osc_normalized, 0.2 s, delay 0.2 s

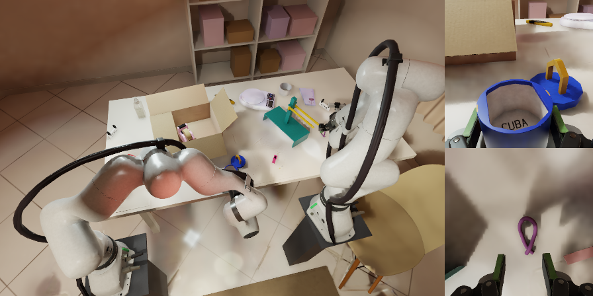R 396 -670 61, 40 -11 -91, -29 -96 -1, 41. L 281 -95 22, 98 0 -18, 0 -100 -1, 70. Camera -306 84 1084, 57 -13 -81, -23 -97 0

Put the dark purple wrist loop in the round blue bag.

[0.003, 0.002, 0.000, 0.000, 0.000, 0.000, 0.03, 0.000, 0.000, 0.000, 0.000, 0.000, 0.000, 0.29]
